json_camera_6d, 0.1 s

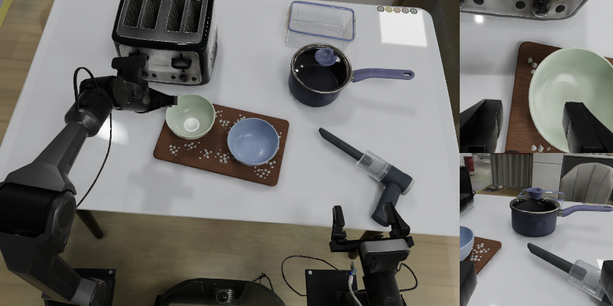R 272 118 714, -6 -86 51, 100 -7 0, 87. L -180 -124 850, 23 -7 97, 97 7 -23, 41. Camera 873, 2 -40 -92
{"right": {"position": [0.272, 0.118, 0.714], "rotation": [-0.031, -0.513, -0.858, 0.998, -0.067, 0.005], "gripper": 0.087}, "left": {"position": [-0.180, -0.124, 0.850], "rotation": [0.051, -0.995, -0.084, 0.972, 0.069, -0.226], "gripper": 0.041}}

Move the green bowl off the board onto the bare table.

{"right": {"position": [0.272, 0.118, 0.714], "rotation": [-0.031, -0.513, -0.858, 0.998, -0.068, 0.004], "gripper": 0.087}, "left": {"position": [-0.173, -0.119, 0.884], "rotation": [0.058, -0.995, -0.080, 0.971, 0.075, -0.228], "gripper": 0.033}}
